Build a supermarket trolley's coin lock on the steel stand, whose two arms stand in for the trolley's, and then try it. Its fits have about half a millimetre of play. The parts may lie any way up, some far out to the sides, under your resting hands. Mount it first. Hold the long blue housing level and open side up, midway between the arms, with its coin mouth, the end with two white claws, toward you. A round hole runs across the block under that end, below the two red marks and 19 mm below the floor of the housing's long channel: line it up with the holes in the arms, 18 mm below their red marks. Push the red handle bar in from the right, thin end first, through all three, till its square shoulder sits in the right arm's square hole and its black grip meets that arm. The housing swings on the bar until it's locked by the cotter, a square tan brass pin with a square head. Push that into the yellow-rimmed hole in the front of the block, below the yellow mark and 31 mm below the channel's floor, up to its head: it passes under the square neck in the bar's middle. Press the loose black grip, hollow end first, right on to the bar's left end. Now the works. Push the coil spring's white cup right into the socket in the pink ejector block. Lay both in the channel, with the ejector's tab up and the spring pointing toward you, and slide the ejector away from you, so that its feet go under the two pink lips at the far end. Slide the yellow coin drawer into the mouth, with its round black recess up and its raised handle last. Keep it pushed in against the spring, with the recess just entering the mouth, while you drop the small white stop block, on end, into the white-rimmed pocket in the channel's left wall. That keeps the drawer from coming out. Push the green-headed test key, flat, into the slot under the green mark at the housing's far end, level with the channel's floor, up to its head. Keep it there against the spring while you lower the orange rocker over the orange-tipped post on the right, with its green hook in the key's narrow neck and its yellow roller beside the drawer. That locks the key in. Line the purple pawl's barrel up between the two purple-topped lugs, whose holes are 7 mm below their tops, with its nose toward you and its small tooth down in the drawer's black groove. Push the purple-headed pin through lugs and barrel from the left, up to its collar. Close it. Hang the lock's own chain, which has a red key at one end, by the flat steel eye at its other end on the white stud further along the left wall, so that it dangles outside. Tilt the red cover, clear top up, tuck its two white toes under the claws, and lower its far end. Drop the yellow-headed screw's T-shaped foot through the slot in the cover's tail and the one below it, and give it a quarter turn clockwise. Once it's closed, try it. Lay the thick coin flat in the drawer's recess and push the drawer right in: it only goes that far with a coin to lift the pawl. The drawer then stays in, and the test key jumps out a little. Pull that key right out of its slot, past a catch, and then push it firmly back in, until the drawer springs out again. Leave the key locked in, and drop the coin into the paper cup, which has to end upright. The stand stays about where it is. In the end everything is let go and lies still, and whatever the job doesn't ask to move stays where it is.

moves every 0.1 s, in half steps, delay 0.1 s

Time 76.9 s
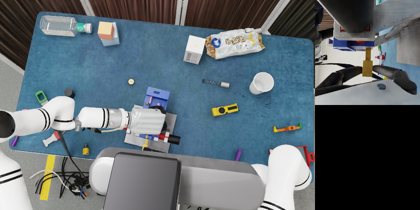C578 R491753268422498562500600503015e579668250 L497742292508593535597500477078e416646270

R502502502500502498523
R502502502498502500523
R500500500498502500512
R495500492
R495500492
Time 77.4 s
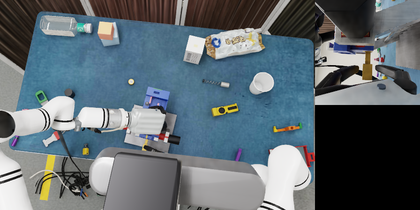C578 R492753269423499564501600504028e579668250 L497742292508593535597500477078e416646270

R495500492
R493500491
R502500486
R508500481
R512502481
R510502481
